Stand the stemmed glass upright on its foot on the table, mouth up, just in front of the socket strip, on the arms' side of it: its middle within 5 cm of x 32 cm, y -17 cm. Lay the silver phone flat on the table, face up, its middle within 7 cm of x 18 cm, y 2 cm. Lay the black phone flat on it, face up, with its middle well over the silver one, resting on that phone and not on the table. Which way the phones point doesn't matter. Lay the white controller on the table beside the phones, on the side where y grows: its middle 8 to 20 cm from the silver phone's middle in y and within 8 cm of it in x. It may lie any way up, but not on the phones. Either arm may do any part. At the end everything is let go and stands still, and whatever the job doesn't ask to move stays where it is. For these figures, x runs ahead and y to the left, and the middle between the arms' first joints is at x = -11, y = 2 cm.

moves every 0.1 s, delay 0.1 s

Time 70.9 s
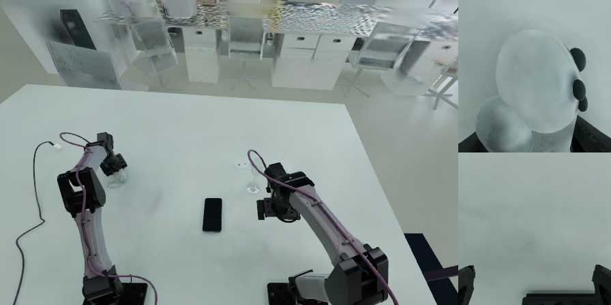C550 R546683323500600503600500501089 L363718397483596521576499565047

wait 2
L499490500
L499479500
L508464495500501501490
L516450491501503501490
L536452477500506501490
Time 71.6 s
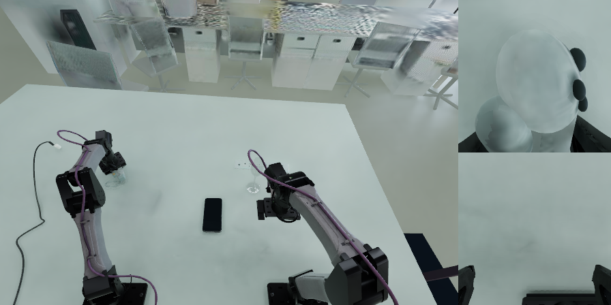C550 R546683323500600503600500501089 L363711396483596522576499565047

L554462466499508500490
L569483458497511500490
L571497462498512500490
L568506464500512501490
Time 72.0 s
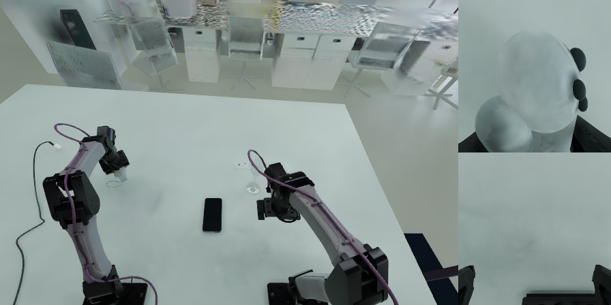C550 R546683323500600503600500501089 L384698383486596522584499555047

L564508466501512501490
L563507468502513501490
L563504469503514501490
L563505469503515501490
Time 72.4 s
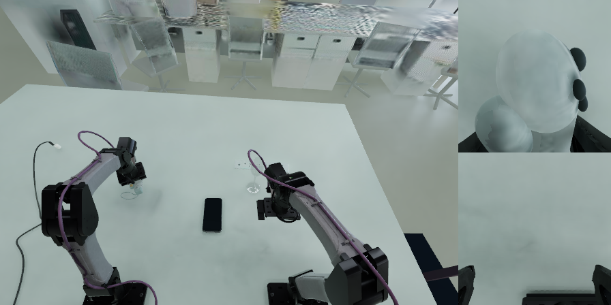C550 R546683323500600503600500501089 L404699370490597523591499542047

L563506467502515501490
L562507466502516501490
L561508465501517501490
L560512465501518501490
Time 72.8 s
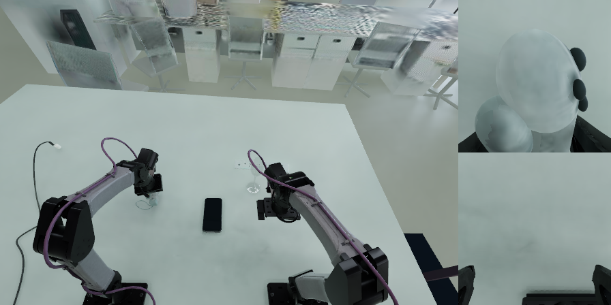C550 R546683323500600503600500501089 L427698358496596527598498521047

L559515466501518502490
L553522469500517502490
L547527472500516502490
L532534482501510501490
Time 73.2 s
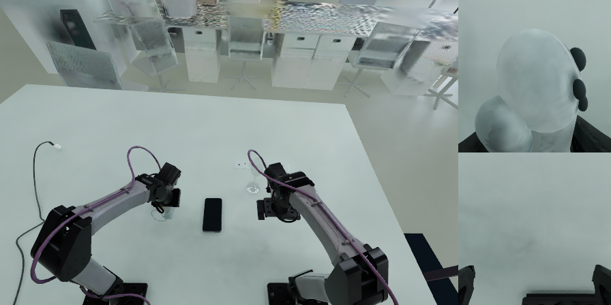C550 R546683323500600503600500501089 L447701346502596527600498498047

L521539489501506501490
L510540497
L505539502
L503535503
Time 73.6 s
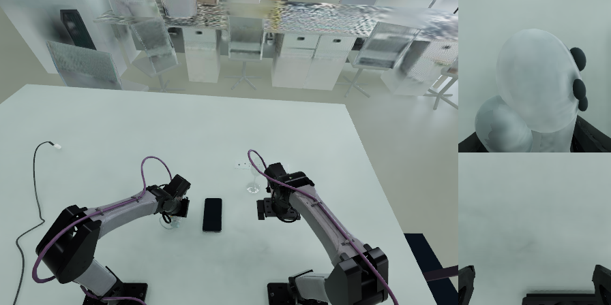C550 R546683323500600503600500501089 L454709341506596528599497489047

L501530503
L500526502
L499525500499499503490
L498523498498499504490
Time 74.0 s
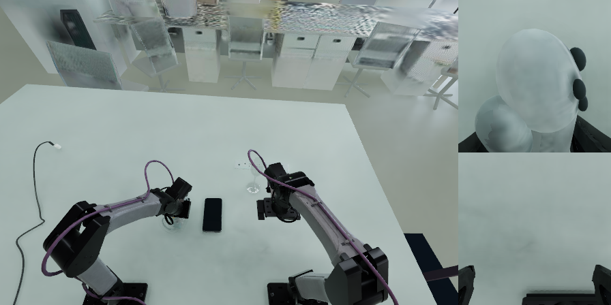C550 R546683323500600503600500501089 L455713342507595530599496489047

L497521497498499504490
L497519497498500504490
L497518496497500504490
L497518496497500504490
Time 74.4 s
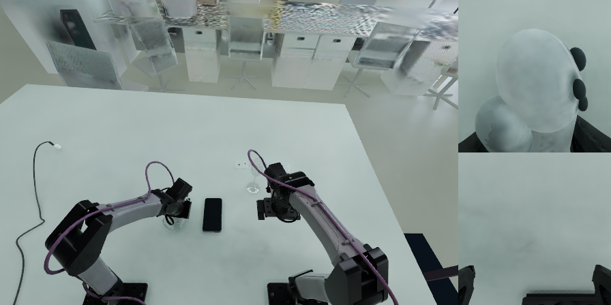C550 R546683323500600503600500501089 L455715343507595530599496489047

L497518496497500504490
L497515496497500504490
L498509497
L499503499
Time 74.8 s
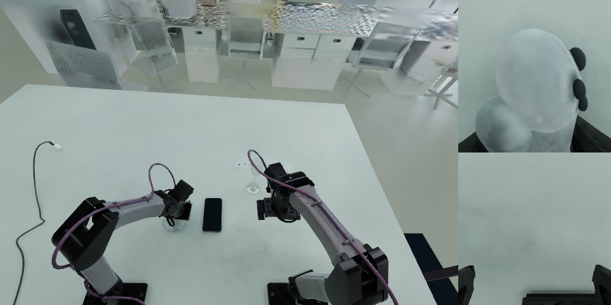C550 R546683323500600503600500501089 L455719342504596528599499489047

hold
hold
hold
hold
L500500499500500500515
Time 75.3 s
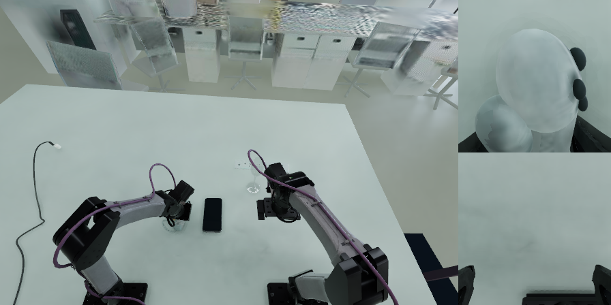C550 R546683323500600503600500501089 L455719342503596528599500489047

L500500499500500500515
L500500499500500500513
hold
hold
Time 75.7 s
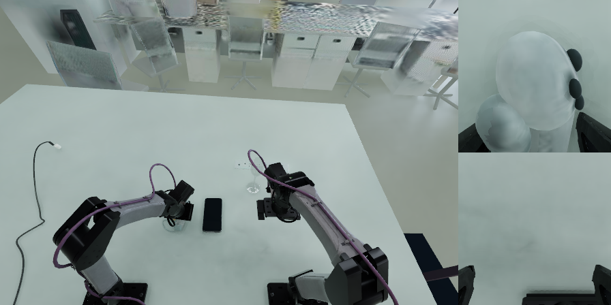C550 R546683323500600503600500501089 L455719342503596528599500489061

hold
L499492496499500500529
L499483494499500500529
L498466489500500500515
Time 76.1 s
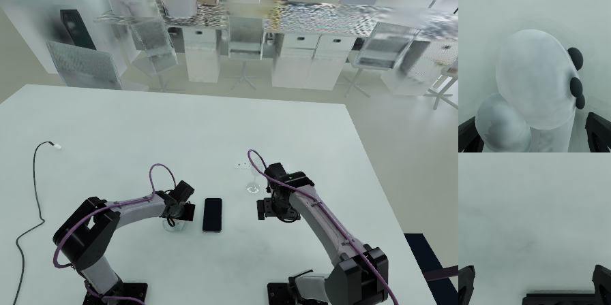C550 R546683323500600503600500501089 L455719342503596528599500489082

L499449487
L500434487
L499429487
L496437488
